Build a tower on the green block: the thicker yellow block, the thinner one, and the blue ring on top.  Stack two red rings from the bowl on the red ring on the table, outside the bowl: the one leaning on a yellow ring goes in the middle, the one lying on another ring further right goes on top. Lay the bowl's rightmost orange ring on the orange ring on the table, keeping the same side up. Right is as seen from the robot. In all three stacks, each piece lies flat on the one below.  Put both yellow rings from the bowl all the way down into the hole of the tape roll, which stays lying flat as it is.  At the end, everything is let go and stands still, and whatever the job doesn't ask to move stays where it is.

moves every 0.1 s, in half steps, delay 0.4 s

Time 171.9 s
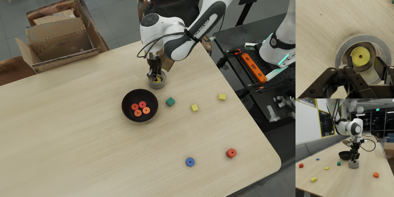C563 R505727398512599493454499411039e594593418

R497476500
R500446497503496503500
R503420497502492504500
R535424492504490504500
R572438485504488501500
R600458478506488500500
R612476473504488501511
R614488472504488504511
R614492475506488505509
R593492483506490505500
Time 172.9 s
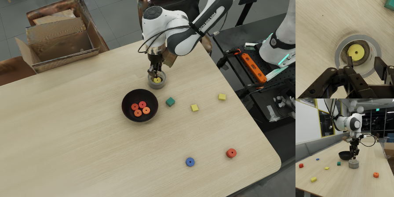C563 R506718396510599493456498410039e599587418

R590490483506492505500
R590490483504494507500
R597492478504494507500
R583490481503496506500
R586490479503496506500
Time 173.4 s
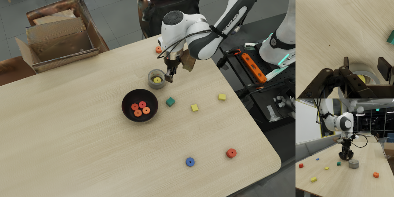C563 R524718391509599495463499407050e608579417

R588490478503494506500
R594490475504494507500
R580490479503496506500
R581490477503496506500
R584490477503496506500
